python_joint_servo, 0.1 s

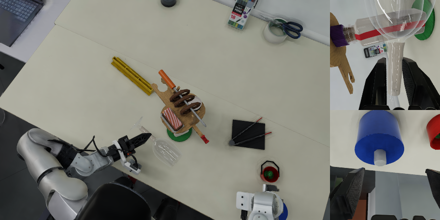R joints -85 -104 97 -23 -19 19 63, 242 -350 107, 23 -43 -87, 94 34 8, 73. L joints -49 74 -98 -49 33 54 22, 256 79 101, 82 -52 -24, -14 24 -96, 16. Camera 106 -58 940, 29 14 -95, 45 -89 0
right.servo_j([-1.492, -1.807, 1.700, -0.401, -0.323, 0.327, 1.098])
right.gripper.move(0.073)
left.servo_j([-0.847, 1.293, -1.715, -0.850, 0.578, 0.936, 0.387])
left.gripper.move(0.016)

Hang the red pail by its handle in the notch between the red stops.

right.servo_j([-1.515, -1.745, 1.669, -0.294, -0.173, 0.378, 1.106])
right.gripper.move(0.074)
left.servo_j([-0.973, 1.433, -1.718, -0.787, 0.588, 0.760, 0.325])
left.gripper.move(0.000)
